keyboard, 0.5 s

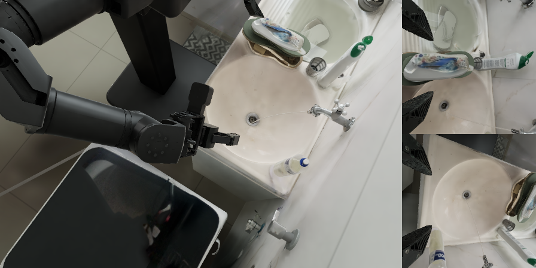R 72 796 228, 47 84 29, 85 -34 -40, 95. L 259 801 664, 57 74 -36, -57 5 -82, 95. Camera 996, 1 96 26, 100 -1 0

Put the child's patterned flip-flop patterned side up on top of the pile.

esc
